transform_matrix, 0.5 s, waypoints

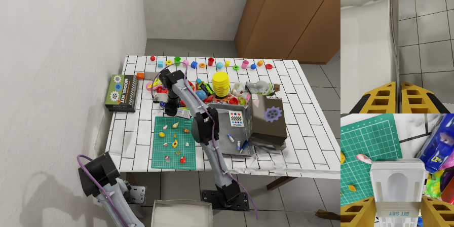R 410 26 97, 2 2 -100, 98 -19 1, 46. L -178 -16 83, 16 -51 -84, -98 3 -21, 2. Camera -177 14 946, 55 2 -83, 6 -100 1
right matrix: 0.193 0.981 0.019 0.410 0.981 -0.194 0.022 0.026 0.025 0.015 -1.000 0.097; gripper: 0.046
left matrix: -0.128 -0.978 0.164 -0.178 -0.859 0.027 -0.512 -0.016 0.496 -0.207 -0.843 0.083; gripper: 0.002

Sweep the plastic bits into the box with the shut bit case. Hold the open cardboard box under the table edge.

right matrix: -0.118 0.993 0.022 0.406 0.993 0.117 0.022 0.070 0.019 0.024 -1.000 0.085; gripper: 0.000
left matrix: -0.127 -0.965 0.231 -0.212 -0.857 -0.010 -0.515 -0.014 0.499 -0.264 -0.826 0.023; gripper: 0.001
